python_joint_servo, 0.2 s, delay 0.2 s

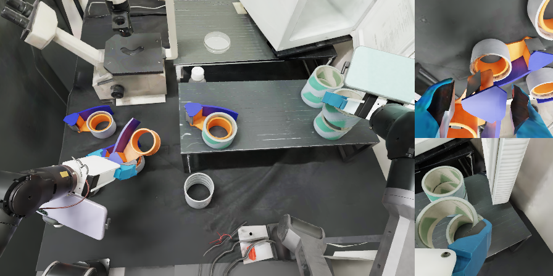R joints -28 52 -65 -2 58 137, 259 -431 278, 61 -45 -65, -55 -83 6, 95. L joints -14 55 -48 -2 60 -32, 258 158 122, 45 -22 -87, 47 88 2, 57. Camera -3 5 714, 45 -14 -88, -18 -98 7
right.servo_j([-0.485, 0.903, -1.130, -0.030, 1.010, 2.388])
right.gripper.move(0.095)
left.servo_j([-0.246, 0.966, -0.845, -0.043, 1.041, -0.566])
left.gripper.move(0.057)

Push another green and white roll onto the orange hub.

right.servo_j([-0.131, 0.727, -1.102, 0.049, 1.135, 2.064])
right.gripper.move(0.061)
left.gripper.move(0.024)
